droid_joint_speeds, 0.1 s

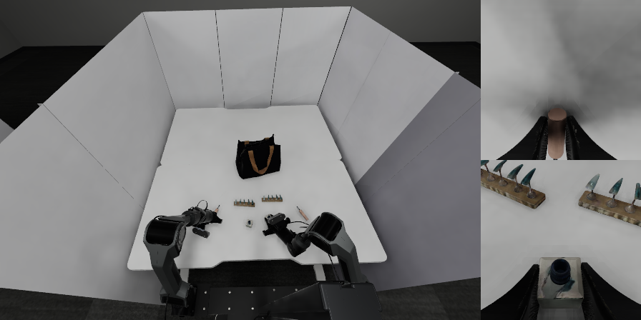R joints 47 124 -32 21 -57 -3, 321 -59 20, 76 38 -52, 45 -89 0, 27. L joints -8 106 -41 -59 7 -107, 341 231 17, 39 -18 -91, 41 91 0, 13. Camera -56 78 963, 63 0 -78, -1 -100 -2

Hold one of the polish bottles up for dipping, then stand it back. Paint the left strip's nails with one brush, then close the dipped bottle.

[0.07, -0.32, 0.06, 0.15, 0.31, -0.16, 1.00, -0.04, -0.33, 0.12, 0.07, -0.06, 0.09, 1.00]
